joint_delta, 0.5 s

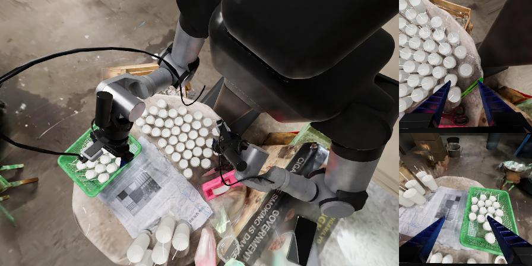R joints -27 -11 -9 -114 -13 81 -92, 536 -233 255, 80 10 -59, 12 -99 1, 103. L joints -31 49 -52 -129 62 74 132, 170 42 113, -18 -46 -87, -92 38 -1, 66. Camera 277 -3 869, -7 -6 -100, -65 76 0

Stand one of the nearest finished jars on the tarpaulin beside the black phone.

L499476473516469505502499
